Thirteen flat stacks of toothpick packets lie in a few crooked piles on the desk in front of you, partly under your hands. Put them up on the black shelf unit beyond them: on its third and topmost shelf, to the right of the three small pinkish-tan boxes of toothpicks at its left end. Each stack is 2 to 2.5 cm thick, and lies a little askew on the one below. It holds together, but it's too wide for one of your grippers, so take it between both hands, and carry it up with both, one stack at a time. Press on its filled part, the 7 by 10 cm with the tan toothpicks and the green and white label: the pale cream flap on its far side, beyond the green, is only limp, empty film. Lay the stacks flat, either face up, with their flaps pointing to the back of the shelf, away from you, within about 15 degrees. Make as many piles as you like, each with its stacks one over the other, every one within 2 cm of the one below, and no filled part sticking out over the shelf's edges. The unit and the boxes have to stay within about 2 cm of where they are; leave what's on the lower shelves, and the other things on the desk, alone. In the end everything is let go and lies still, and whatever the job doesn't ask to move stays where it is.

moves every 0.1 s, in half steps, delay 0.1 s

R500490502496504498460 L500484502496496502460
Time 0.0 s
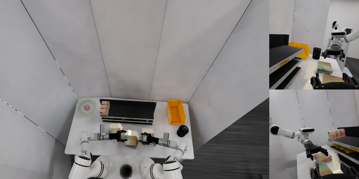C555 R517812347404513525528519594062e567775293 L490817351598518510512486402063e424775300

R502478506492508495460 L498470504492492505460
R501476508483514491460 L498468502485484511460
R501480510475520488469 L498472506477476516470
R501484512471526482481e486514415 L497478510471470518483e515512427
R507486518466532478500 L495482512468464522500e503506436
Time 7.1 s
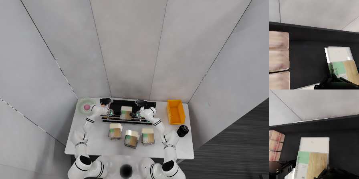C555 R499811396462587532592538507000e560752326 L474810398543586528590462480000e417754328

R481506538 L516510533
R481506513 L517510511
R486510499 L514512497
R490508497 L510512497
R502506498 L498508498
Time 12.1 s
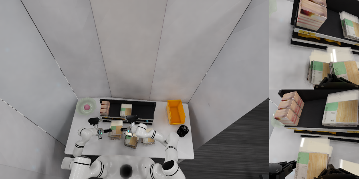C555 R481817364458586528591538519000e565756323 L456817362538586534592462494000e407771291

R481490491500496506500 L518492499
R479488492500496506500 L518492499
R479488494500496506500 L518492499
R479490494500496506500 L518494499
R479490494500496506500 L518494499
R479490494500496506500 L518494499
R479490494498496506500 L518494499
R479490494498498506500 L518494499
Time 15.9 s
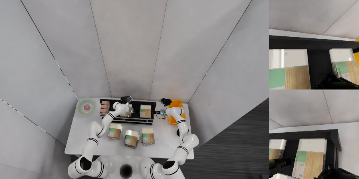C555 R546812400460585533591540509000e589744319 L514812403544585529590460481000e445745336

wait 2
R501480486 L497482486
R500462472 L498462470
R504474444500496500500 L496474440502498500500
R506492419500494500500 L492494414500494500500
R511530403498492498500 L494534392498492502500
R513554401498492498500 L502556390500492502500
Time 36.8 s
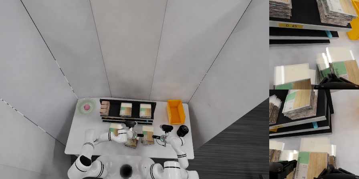C555 R546825353464586536593538502000e586769273 L521825356543586527590463477000e433759328

R478484500500496504500 L518482495500502494500
R478492498500496504500 L518488493500502494500
R480492499500496504500 L520488495500502494500
R480492499500496506500 L520488495500502494500
R480492499500496506500 L520488495499502492500
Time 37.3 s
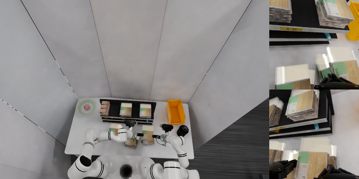C555 R546823353464586535593537503000e587768274 L521824356542587527590463477000e433757329

R480492499502496506500 L520488495499502492500
R480492499 L520488495500502494500
R480492499 L520488495500502494500
R480492498 L520488495500502494500
R480492498 L520488495500502494500
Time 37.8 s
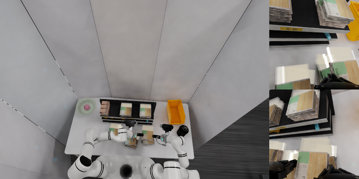C555 R546823353464586536593538503000e588768275 L521823356542587527590463477000e433757329

R480492499 L520488495500502494500
R480492499 L520490495500502494500
R480468501 L520464499500502494500
R478444506 L518440501500502494500
R475410520502494504500 L515406515501502492500
R474388530500492504500 L514386523500500494500
R471394562502490504500 L510394553502498494500
R468412585504488502500e497456623 L508412576
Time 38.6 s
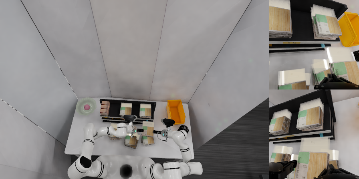C555 R545806358463586535592538502000e592762288 L520806362542586527590463479000e435749335

R466446609504490504500e476462614 L506446602500498494500
R469474625502490504500 L509472618500496494500
R473492626502494504500 L513488619500498494500e533478510
R477498624504496504500 L517494617501498492500e547478507
R479500598 L521502587499498492500
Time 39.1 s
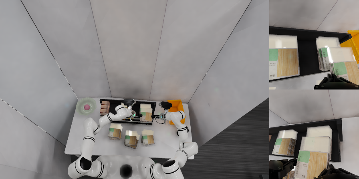C555 R543799388461586533592538507000e588752314 L517799391541586529591463480000e438738340

R482496576 L521498567500500494500
R483502541 L524502530500502494500
R485508513 L524508504500502494500
R488512499 L518510493500502494500
R490510499 L514504495500502494500
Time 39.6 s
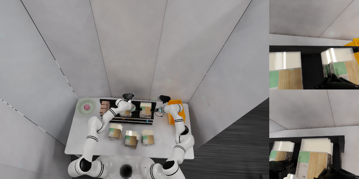C555 R542802401462586534592538508000e582747322 L517802403541586529591463481000e446735341

R502506498 L500506496
R512506497 L488508497
R520496497 L480496498
R526484500 L474484504
R518486501 L482488503
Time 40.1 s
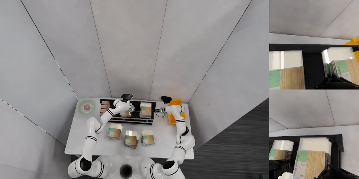C555 R545802400459585534591540509000e583747321 L515802402544585528590461479000e442737341

R508496501 L492496503
hold
hold
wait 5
R495478484 L493480484
R488456469 L488458471
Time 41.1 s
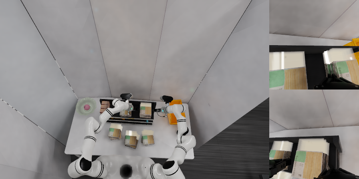C555 R546800400460585534591540509000e584746321 L514800402544585528590460480000e439737340

R458466449 L453468455
R433488433498502500500 L419486442500502500500
R406526427498502500500 L389526442500502502500
R395550434500502498500 L384548447500502502500
R385564438498502500500 L380568451498502502500
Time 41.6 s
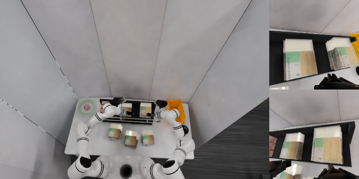C555 R530797386461585535592539506000e582753316 L498797389546585528589460477000e420743335

R386568446 L384572455
R388572450500502502500e425560465 L386576456498500500500e425552411
R388572452500504502500e427552463 L388576456e439546406
R384572451 L391576458498500498500
R386572452500502502500 L391576458
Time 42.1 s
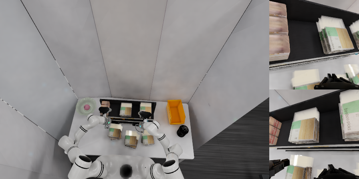C555 R502816373463585536592539504000e567767309 L469815377546585526588461473000e400754315

R390566456 L391570462498498500500
R395558458e449508494 L397564460
R419540466e475494514 L424544470
R446522480 L446530478e493508464
R473508494 L477512492e501508484
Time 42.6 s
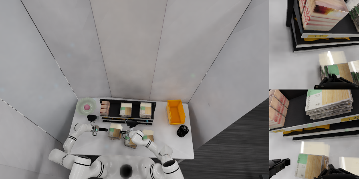C555 R479831363463585536592539502000e554771305 L445830368546585525588461473000e391756297

R488502495e499496508 L495506492
Re505496508 L504500498
hold
hold
hold
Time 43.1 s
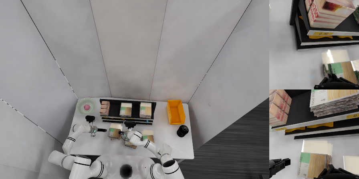C555 R476831363462585537592540503000e553771306 L443831368546585526588461473000e391757295

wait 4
R500516500 L500516498
R502530498 L500532498
R502534498 L502536498
R496530500e511490519 L504532500
R488520501e506482532 L510520501
R487508509 L516512499
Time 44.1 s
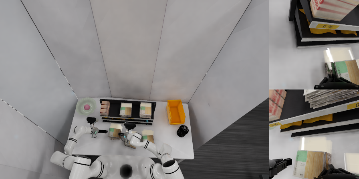C555 R475838362462585536592540502000e554770307 L445838367546585525588460474000e393760295

R476498506 L524500498
R470492500 L528494498
R474488500e490478533 L520492499
R476484500e499474538 L520490497
R480468501 L520472497
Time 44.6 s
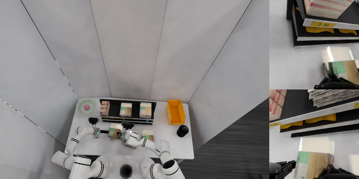C555 R473839363465586536593538501000e552767313 L448838367544586526589462474000e394761295

R480452499500498506500 L518458497
R478430498500498506500 L516440499
R480418498502496506500e509460543 L518426499
R480426499503496508500e511456545 L518434499
R484440501502494506500 L520446499
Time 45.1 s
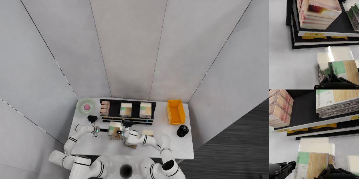C555 R473827363465587536593537500000e553761319 L448826366544586526589462475000e391757296

R482464499502496506500 L520468497e503500508
R480480499502496506500 L518486499e506506504
R482488497 L520494497
R480488498500498506500 L518494497
R480488498500498506500 L518494497
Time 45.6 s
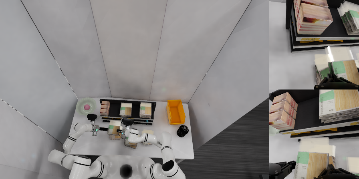C555 R473823363465586536593537501000e554758323 L448822367544586526589463475000e390756297

R480488498502498506500 L518494497
R480488498502496506500 L518494497
R480488496500496506500 L518494497
R480488496500498506500 L518494497
R480488498500498506500 L518494497
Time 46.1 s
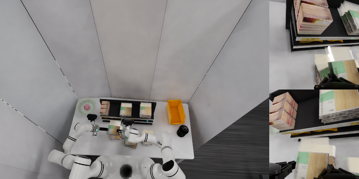C555 R473823363465586536593537501000e554758323 L448822367544586526589463475000e390756297

R480488498502496506500 L518494497
R480488498502496506500 L518494497
R480488498500496506500 L518494497
R480488498500496506500 L518494497
R480488498502498506500 L518494497
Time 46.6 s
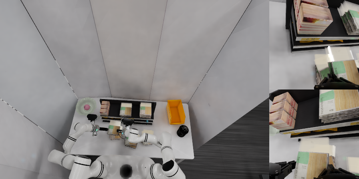C555 R473823363465586536593537501000e554758323 L448822367544586526589463475000e390756297

R480488498502498506500 L518494497
R480488496500496506500 L518494497
R480488496500496506500 L518494497
R480488498500498506500 L518494497
R480488498 L518494497
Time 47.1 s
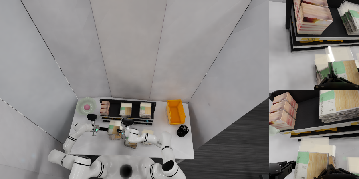C555 R473823363465586536593537501000e555757323 L448822367544586526589463475000e390756297

R484464499502498506500 L522470498
R486438499502496506500 L526444498
R499404508502494506500 L538408505500500496500
R511382511500492506500e521442541 L549386508500498496500
R533396538502490506500e541442535 L571398535504500496500
R546418557502490506500 L584422552504500496500
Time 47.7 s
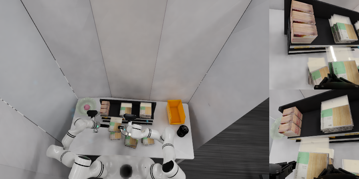C555 R479805366464587535593537503000e558750329 L453804369542587527590462479000e390750306

R553454586502494506500 L590456581
R550482607502494506500 L590484602502500496500e583492592
R541498613500496506500 L581496612502500494500e588492582
R531502614e485484511 L571500613504502494500
R513498591500500506500e469486514 L553500594
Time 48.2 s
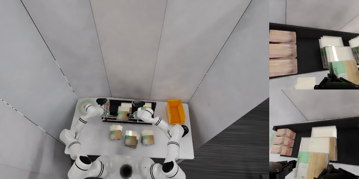C555 R495799391462586534592537509000e567741332 L469799393542586528590462481000e405745327

R499500566 L541498571
R486504531 L527504536
R481508507 L523508510
R482510495500496504500 L514512501
R488506497500496506500 L510508501
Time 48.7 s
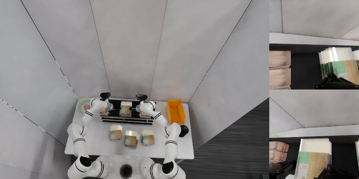C555 R499802403462586534592537508000e563739334 L473802405542586529591462481000e415742334

R500504498 L498504502
R512504497 L486504503
R520492499 L478492506
R524484500 L472484506
R516488501 L482486503
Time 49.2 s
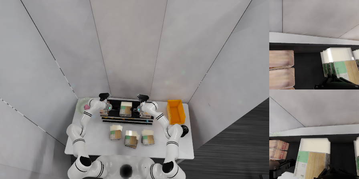C555 R501803403459585533591540509000e566740332 L471803405544585529589460480000e413742334

R506496502 L492496503
hold
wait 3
R501484482 L499482486
R501470466 L502468470
R511488437 L501488438
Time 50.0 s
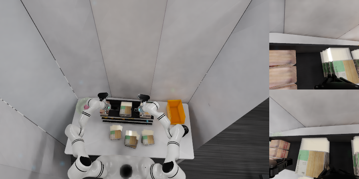C555 R501799400459585533591541509000e569741331 L470799403545585529589460481000e411743332

R520512412500502498500 L505512411500502502500
R524548398500504498500 L506546397
R525566400 L512564399498504500500
R524580398e528580418 L515578401
R521580404498504500500e519578408 L517580406
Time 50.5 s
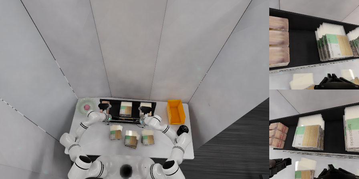C555 R505807377460585535591540509000e580751319 L473807380544585528589460478000e403753319

R519586404 L519582406500502500500e508570413
R519584406 L521584410e517566408
R522578416 L524578418
R520572424e506538391 L525570426
R516552445498504500500e500526414 L520548446
